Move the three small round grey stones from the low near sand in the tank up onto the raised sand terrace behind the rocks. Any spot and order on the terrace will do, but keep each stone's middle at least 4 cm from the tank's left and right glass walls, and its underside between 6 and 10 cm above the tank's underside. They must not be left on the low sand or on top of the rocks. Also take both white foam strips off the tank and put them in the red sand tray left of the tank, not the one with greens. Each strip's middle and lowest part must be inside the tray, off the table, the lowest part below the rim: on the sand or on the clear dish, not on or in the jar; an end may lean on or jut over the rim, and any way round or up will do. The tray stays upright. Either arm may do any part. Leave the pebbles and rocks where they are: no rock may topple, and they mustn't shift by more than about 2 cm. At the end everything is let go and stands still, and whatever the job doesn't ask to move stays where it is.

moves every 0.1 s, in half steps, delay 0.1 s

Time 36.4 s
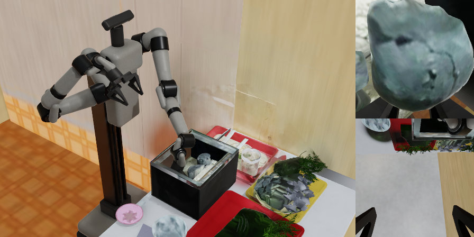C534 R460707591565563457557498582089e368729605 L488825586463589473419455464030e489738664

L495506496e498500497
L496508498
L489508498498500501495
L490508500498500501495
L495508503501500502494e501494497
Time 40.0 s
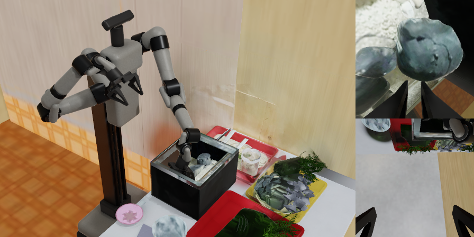C534 R460707591565563457557498582089e368729605 L493820587462588472417454469015e493739668

L501484494
L500494500500502500507
L503490505
L511484512501506502507
L507486510
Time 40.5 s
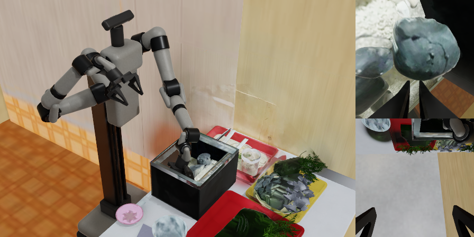C534 R460707591565563457557498582089e368729605 L494819587462588471416454471010e494740669

L501490502501502502507
L493492497
L494494499501502502507
L492494498
L491494497499502503507
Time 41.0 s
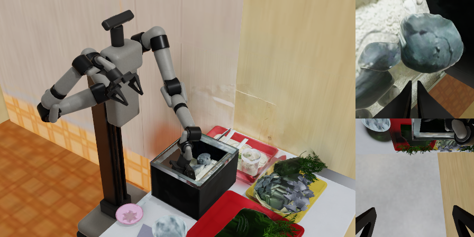C534 R460707591565563457557498582089e368729605 L495818588462588472416454472006e495739670

L493496497
L497498499500500500507
hold
L499498498500500500507
hold
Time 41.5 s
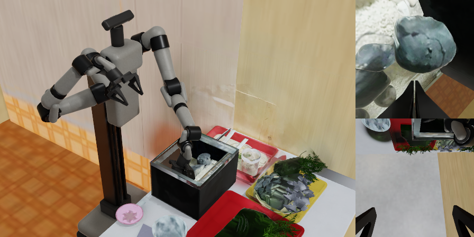C534 R460707591565563457557498582089e368729605 L495817588461588472416453472001e495739670

L500502500500500500507
hold
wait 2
L519476504492506503514
L536454507482512505509
L552436515479520498512
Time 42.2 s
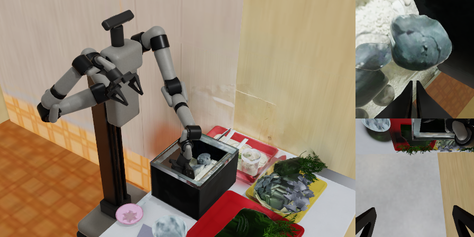C534 R460707591565563457557498582089e368729605 L495814588458585470416450477007e497739672

L553436527483526490507
L539438529488528486514
L538438527488528482510
L531438527489530481514e547446543
L530440530491530480509e545440542
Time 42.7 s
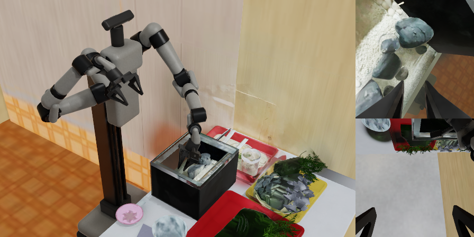C534 R460707591565563457557498582089e368729605 L504799594458586469409458505026e508733683

L526462516494516487505
L512484504497504495500
L499502503
L501504504
L501502504
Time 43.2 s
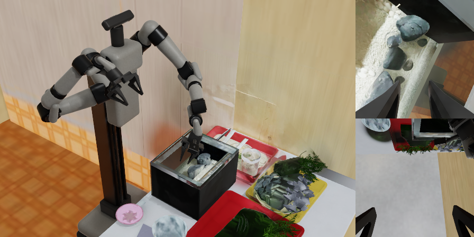C534 R460707591565563457557498582089e368729605 L507792596462587470408465515033e513727688

hold
hold
hold
hold
L491520487501490509500
L483538475502480518500
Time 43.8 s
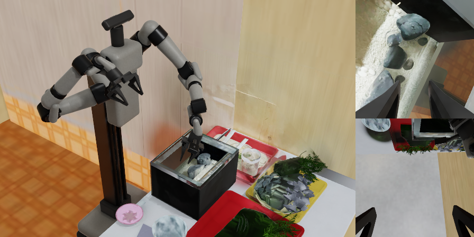C534 R460707591565563457557498582089e368729605 L507793596461587469408464514033e513727688

L484532480502484513500
L480524482503486512500
L485520479503484512500
L484522480503484512500
L483518490502490511500
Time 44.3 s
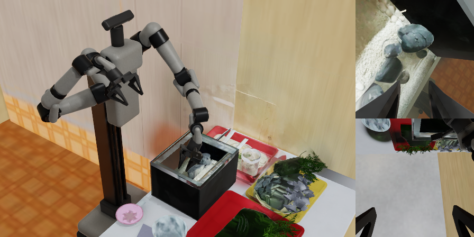C534 R460707591565563457557498582089e368729605 L505800591457583465411454500033e508733683

L487514492503492508500
L492512491502492506500
L490510490502492506500e494494487
L490512492503492505500e494494487
L497510492502492503500
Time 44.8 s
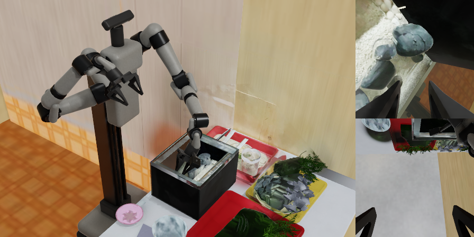C534 R460707591565563457557498582089e368729605 L501804590453581464415448492033e505735680

L494506487501492504500
L493506490501494504500
L495506496
L499498496
L501496494
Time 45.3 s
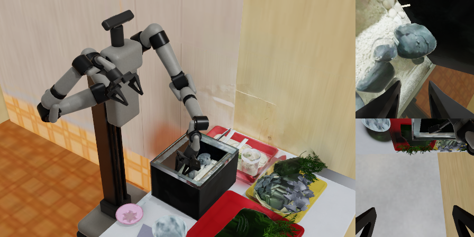C534 R460707591565563457557498582089e368729605 L501806589453581464417446488033e504736679

L500496493
L500496493
L499498496
hold
hold
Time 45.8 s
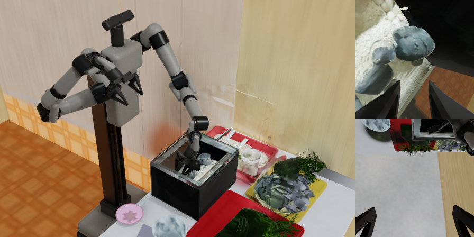C534 R460707591565563457557498582089e368729605 L500806589453580463417446488033e503735677

hold
L492510496505492507500
L486522490512484514500
L472536490518480512500
L460542488522480507500
L452542490521488498500
L446544496520494491500
